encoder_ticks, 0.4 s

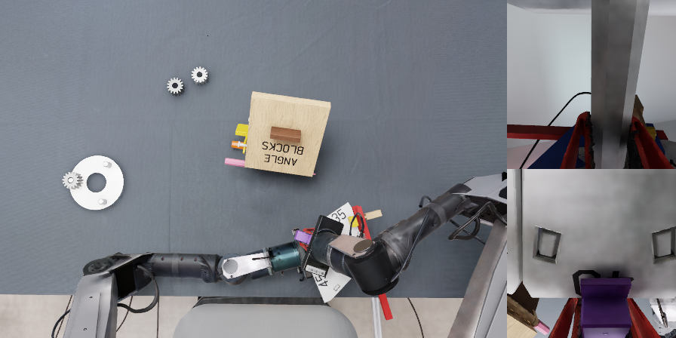R joints 25 143 -21 -32 -87 -128, 229 -94 167, 13 33 -94, -93 36 0, 20. L joints 22 161 -67 141 16 105, 208 -166 103, 23 -97 0, 97 23 0, 24. Camera 279 0 995, 11 1 -99, -2 -100 -1
2329,3673,1810,1679,1054,593,20,2301,3885,1283,3653,2236,3237,24

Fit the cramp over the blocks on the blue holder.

2332,3668,1812,1691,1054,588,0,2301,3885,1283,3653,2236,3237,0
